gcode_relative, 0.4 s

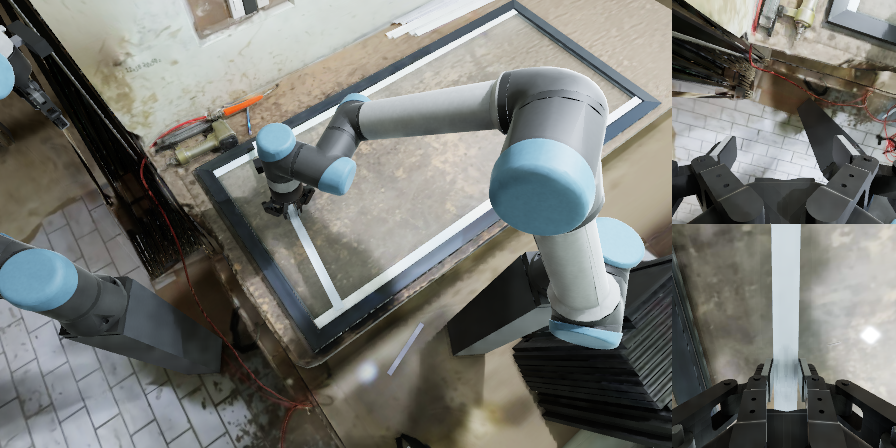R 199 84 70, 0 0 -100, 38 -92 1, 22. L 329 565 321, -2 -1 -100, -67 -74 2, 85. Camera -285 -7 958, 44 -2 -90, -6 -100 -1

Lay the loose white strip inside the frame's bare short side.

T1 G91 G1 X-18.7 Y27.0 Z-18.5 A0.0 B0.0 C0.8 S0.0
